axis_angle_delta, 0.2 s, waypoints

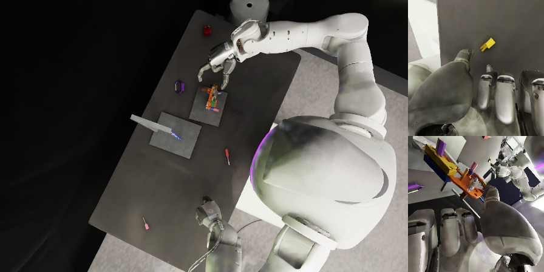R 451 -189 190, -12 75 -65, -99 -6 11, 83, tips -66 -38 201, -65 -136 202, -29 -70 100, -9 -76 95, 8 -85 85. L 227 305 62, 6 22 -97, 91 -41 -4, 51, tips -51 68 197, -50 129 197, -23 78 97, -4 79 90, 17 85 83. Camera 347 107 1089, 4 -9 -100, -90 -44 0

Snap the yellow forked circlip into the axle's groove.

right position: 0.0 0.0 0.0; gripper: 8.5; thumb: 0.0 0.0 0.0; index: 0.0 0.0 0.0
left position: 0.0 0.0 -0.1; rotation: 0.06 -0.02 -1.00 0.4; gripper: 1.6; thumb: 0.5 1.2 -0.3; index: 0.6 -1.5 -0.3; middle: 0.0 0.0 0.0
